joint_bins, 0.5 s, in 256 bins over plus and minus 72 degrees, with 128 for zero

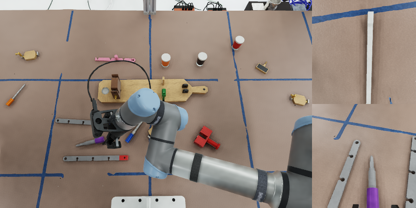R joints 21 -35 65 -44 116 -18, 333 168 51, -12 53 -84, 97 23 0, 49. L joints -43 -65 -99 -154 -106 126, 340 659 58, 26 -4 -97, 15 99 0, 40. Camera 173 -11 813, 35 -2 -94, -2 -100 2

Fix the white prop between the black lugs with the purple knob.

127 132 119 133 127 128 144 130 124 134 125 130 127 116
